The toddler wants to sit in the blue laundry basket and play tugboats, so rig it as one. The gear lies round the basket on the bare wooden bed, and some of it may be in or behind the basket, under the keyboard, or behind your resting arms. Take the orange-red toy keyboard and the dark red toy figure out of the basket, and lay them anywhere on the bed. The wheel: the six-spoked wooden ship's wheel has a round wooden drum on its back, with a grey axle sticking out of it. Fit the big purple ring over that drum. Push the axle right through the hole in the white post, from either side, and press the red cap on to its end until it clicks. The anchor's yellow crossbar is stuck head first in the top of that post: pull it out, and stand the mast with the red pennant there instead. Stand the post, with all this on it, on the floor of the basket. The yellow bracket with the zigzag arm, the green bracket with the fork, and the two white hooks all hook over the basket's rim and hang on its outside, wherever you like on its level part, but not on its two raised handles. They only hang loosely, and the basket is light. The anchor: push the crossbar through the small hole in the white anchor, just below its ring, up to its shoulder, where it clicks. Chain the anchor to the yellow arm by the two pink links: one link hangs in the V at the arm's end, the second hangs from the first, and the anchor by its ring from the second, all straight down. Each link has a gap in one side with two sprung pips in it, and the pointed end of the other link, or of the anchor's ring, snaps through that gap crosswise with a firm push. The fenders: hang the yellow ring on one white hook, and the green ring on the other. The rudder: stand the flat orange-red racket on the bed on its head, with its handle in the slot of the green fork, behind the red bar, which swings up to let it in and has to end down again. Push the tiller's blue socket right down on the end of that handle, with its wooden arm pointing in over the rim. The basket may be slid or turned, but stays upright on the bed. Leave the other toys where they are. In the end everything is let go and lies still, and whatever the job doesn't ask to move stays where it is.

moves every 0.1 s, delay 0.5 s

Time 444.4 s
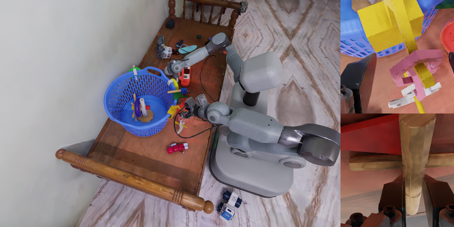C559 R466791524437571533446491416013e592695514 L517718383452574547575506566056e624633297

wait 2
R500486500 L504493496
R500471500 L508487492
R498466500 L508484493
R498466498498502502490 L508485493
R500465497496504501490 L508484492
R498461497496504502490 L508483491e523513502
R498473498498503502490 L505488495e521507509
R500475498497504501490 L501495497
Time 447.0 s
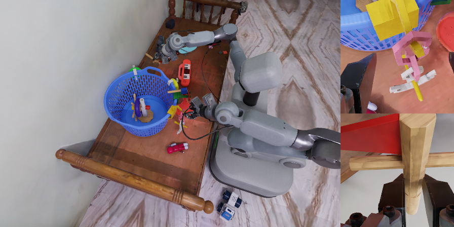C559 R466735518442575532427469439013e598679513 L523708377452574547575506566056e637641297

R498471490494507501490
R495461487493507503490
R498474494495505502490
R497477490495506501490e494482489
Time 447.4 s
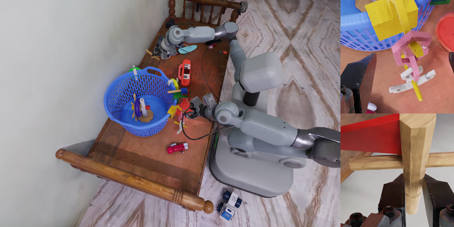C559 R466723517443576530424464446013e597675511 L523708377452574547575506566056e637640298

R497475482492508500490e491478485
R495467479492508501490
R498480491495505501490
R497484486494505501490
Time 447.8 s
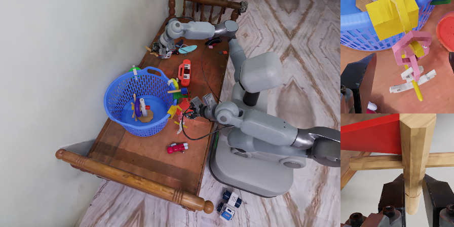C559 R466712512444578529420459456013e594670508 L523708377452574547575506566056e637640299

R497484476490508500490e492481484
R493479470490507501490e492477481
R494483475492508501490
R495489472490508500490
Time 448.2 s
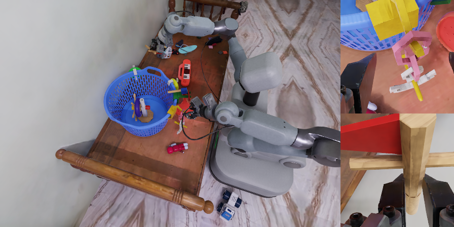C559 R465703505447581526416455468013e590664502 L523708377452574547575506566056e637640299

R494490467490507500490
R494493467490507500490e492485483
R494497465490507500490e494485483
R494496469491507500490
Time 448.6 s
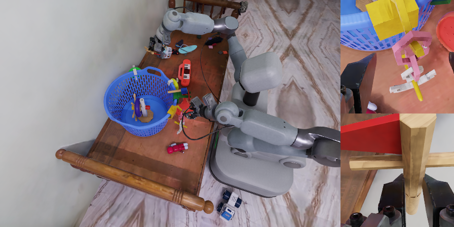C559 R463698494449584519414452485013e587658497 L523708377452574547575506566056e637640299

R496498480494504500490
R496499479494504500490
R495501470491506500490e495490486
R493500462489505499490e493488483
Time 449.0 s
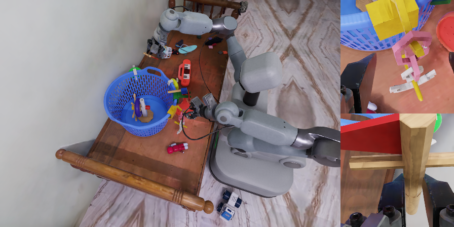C559 R461696477452587510413451503014e582654491 L523708377452574547575506566056e637640299

R496499482495504499490
R495499482494505500490
R495501471490506500490
R494502465489504499490
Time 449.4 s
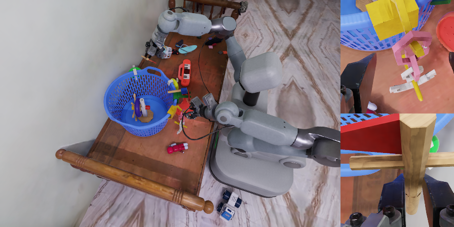C559 R460696467452588503413452514014e580652488 L523708377452574547575506566056e637640299

R494503466488504498490e493495488
R493504465486505498490e494494487
R494503477490505499490
R494505477488504498490
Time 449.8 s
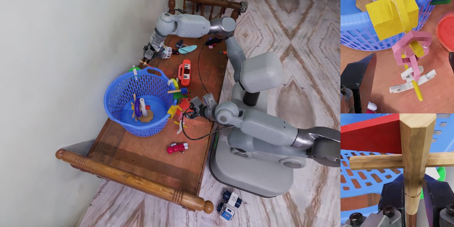C559 R458696455453588495414456527014e577650483 L523708377452574547575506566056e637640299

R493507468484503497490
R495505478489502498490e496499495
R496507481489501498490e497499496
R494508482486502497490
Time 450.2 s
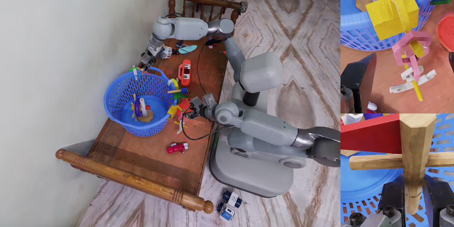C559 R456698441455587481415465540014e574651480 L523708377452574547575506566056e637640299

R496509488490501497490
R496507490491501498490
R496505485488501498490e498503500
R497509488488500497490e498502499
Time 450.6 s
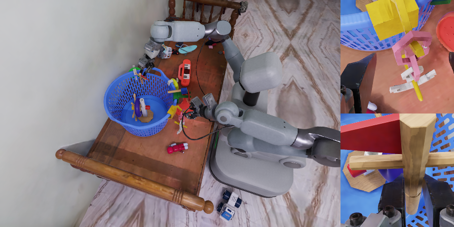C559 R454700431457584467415475546014e571653480 L523708377452574547575506566056e637640299

R497506498495501499490
R497504497496501499490
R498504493494500499490
R498505493494500499490e499498497
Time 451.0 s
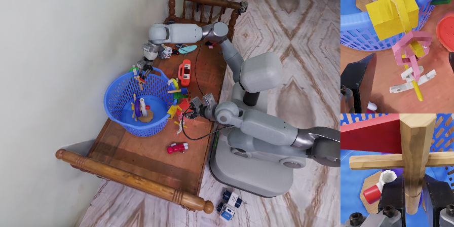C559 R453703424461579452415488551014e569656481 L523708377452574547575506566056e637640299

R498503495495500499490e500495495
R498504497497500499490
R498503495495500499490
R498504495495500499490
